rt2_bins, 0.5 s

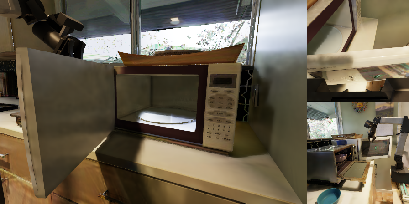R 290 -112 265, 33 -71 -62, -93 -37 -6, 35. Camera -43 -606 260, 86 49 -17, 50 -87 1

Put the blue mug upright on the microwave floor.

0 204 169 172 120 102 241 110
